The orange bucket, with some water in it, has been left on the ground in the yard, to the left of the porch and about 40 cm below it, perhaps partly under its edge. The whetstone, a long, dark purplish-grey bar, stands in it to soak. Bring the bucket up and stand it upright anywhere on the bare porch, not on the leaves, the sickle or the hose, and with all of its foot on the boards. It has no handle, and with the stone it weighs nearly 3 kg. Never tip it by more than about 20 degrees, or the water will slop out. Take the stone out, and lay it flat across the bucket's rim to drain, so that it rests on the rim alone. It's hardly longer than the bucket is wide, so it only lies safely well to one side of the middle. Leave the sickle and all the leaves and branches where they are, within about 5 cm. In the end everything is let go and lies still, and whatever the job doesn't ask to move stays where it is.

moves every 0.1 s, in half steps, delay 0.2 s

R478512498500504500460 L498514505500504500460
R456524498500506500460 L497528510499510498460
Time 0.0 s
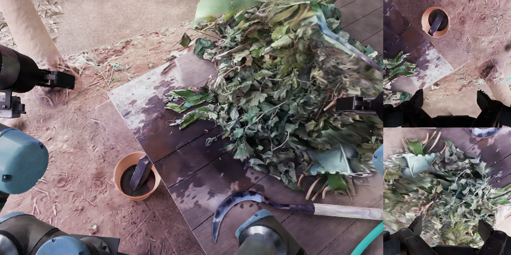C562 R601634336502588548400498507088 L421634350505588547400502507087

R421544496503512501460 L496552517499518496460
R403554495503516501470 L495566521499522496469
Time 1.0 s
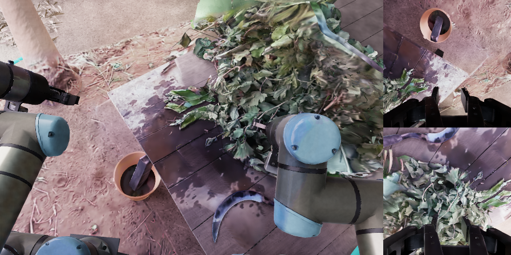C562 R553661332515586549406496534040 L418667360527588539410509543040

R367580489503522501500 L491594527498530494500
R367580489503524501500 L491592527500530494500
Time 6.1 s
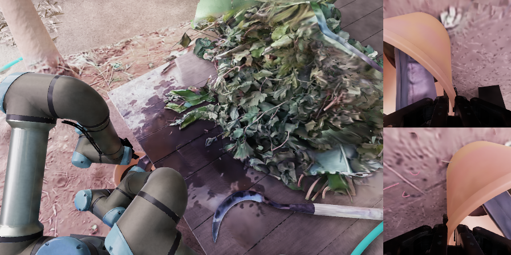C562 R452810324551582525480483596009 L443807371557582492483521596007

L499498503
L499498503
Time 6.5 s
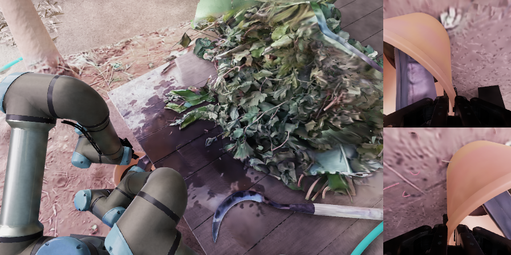C562 R452810324551582525480483596009 L443807370556582492483521596007

L501498502
L501498502
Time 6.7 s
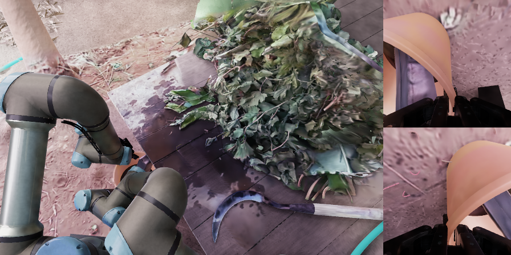C562 R452810324551582525480483596009 L443807370556582492483521596007

L501498502
L501498502
L501498502
R493488498 L492486501
R484476498 L484474498
R468456500498498501492 L465460499497500499493
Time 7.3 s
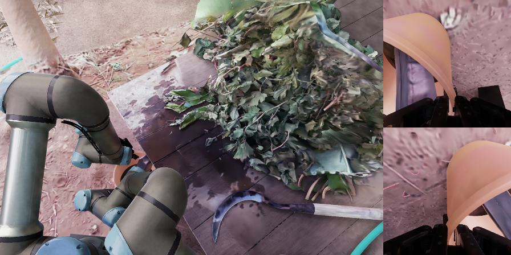C562 R452810324551582525480483596009 L442806370556582492483521596006

R455442505 L455454500496498500495
R441432508496494501492 L439446502496496500494
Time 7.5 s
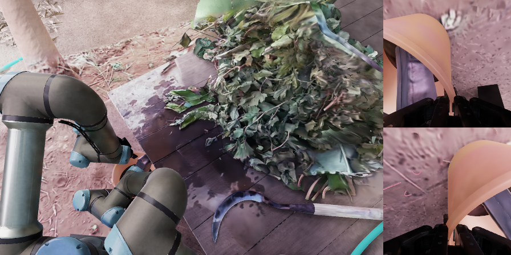C562 R451808323552582525480484597008 L441804370556582492483521596005

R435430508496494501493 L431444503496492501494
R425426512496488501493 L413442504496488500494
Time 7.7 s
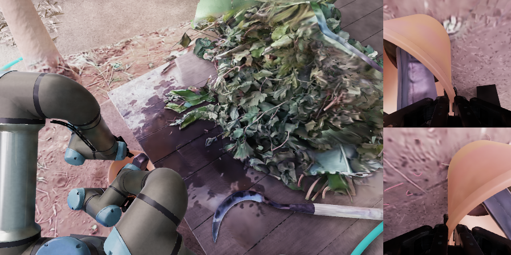C562 R446802323552582524478485597007 L435798370557582491482523596005

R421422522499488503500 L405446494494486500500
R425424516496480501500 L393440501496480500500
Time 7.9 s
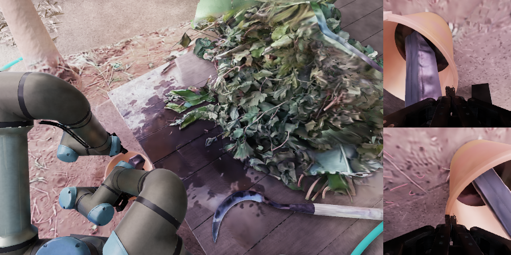C562 R441798323551583524476487596002 L429793371557582492480523595000

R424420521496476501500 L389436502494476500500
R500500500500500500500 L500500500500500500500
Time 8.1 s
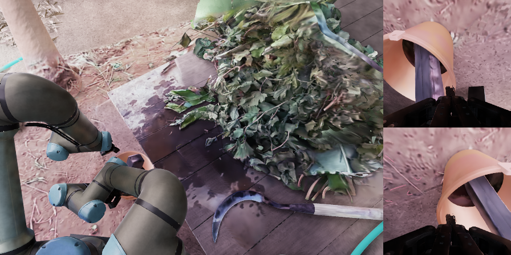C562 R433790325549583526470488595000 L418787371557582495474524593000

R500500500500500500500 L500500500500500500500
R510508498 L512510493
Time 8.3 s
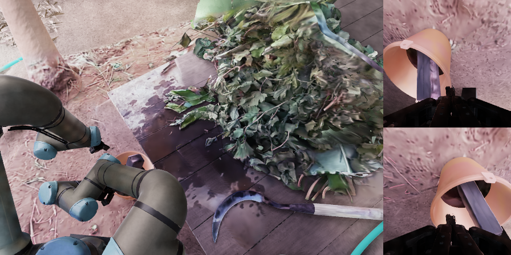C562 R428785326547583528465489593000 L411782372557582497469525592000

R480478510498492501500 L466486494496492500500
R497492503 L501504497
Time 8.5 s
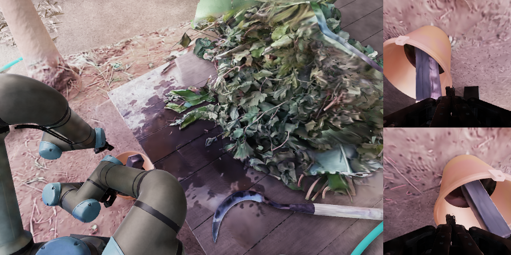C562 R430787325548583527466489593000 L413783372557582497470525592000

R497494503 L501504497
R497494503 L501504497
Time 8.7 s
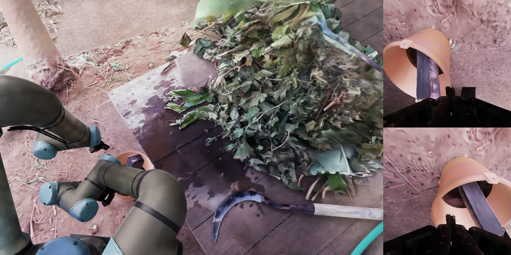C562 R430787326548583527466490593000 L413783372558582496470525592000

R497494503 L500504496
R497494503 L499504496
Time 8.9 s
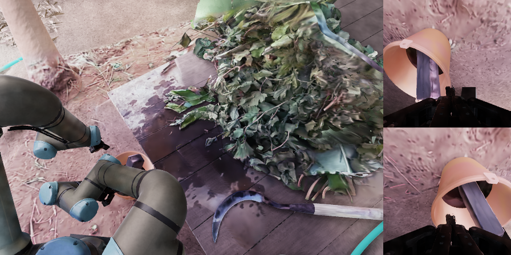C562 R430787326548583527466489593000 L413783372558582496470525592000

R497496503 L499504498
hold
hold
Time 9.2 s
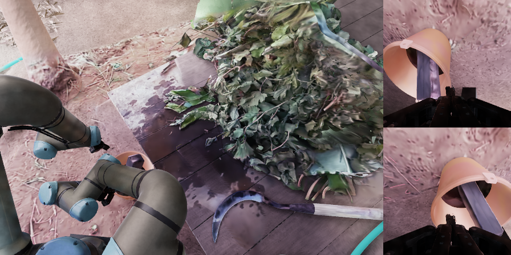C562 R429786326548583527466489593000 L413783372557582496470526592000

hold
hold
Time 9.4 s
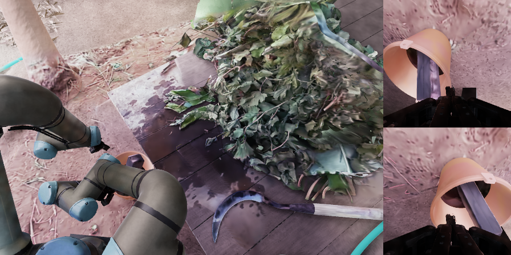C562 R429786326548584527466489593000 L413784372557582496470526592000

R507510495501504504536 L511508500501504504536
R512520491503508507536 L520518503501506508536
R519532484502512512535 L533528502501510513535
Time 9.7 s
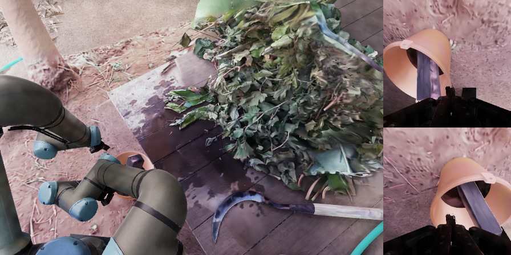C562 R429786326548584527466489593001 L413784372557582496470526592000

R519536482503512514522 L537530503501512514523
R521538481501512514509 L539532502501514514509
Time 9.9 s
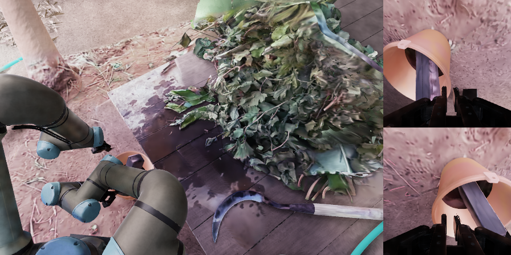C562 R431789325546585527470487594027 L416786372554584494472524593026

R519536484503512514500 L540532504501514514500
R521536492501508508500 L535536501500510511500
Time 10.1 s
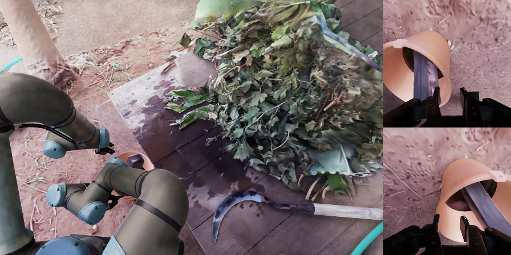C562 R432792323543586526473485595036 L418788372550586493474523594035

R520540496501504504500 L532536500501508508500
R521546505 L526542496
